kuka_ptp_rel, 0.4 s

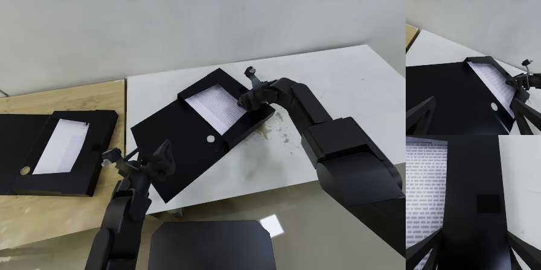R joints -35 11 17 -50 -14 33 42, 697 -144 25, 48 39 -78, 63 -78 0, 72. L joints -25 -2 -3 114 30 -1 -11, 438 167 133, 97 -17 -18, -6 -88 48, 99. Torso joints 60. Base. Camera 216 29 575, 50 0 -86, -2 -100 -1

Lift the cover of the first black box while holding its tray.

R: PTP_REL {A1 0.25, A2 -0.58, A3 -3.35, A4 -0.39, A5 -0.74, A6 -7.59, A7 3.59}
R: GRIP(58.0)
L: PTP_REL {A1 0.04, A2 0.00, A3 -0.05, A4 -0.15, A5 0.14, A6 -0.25, A7 1.17}
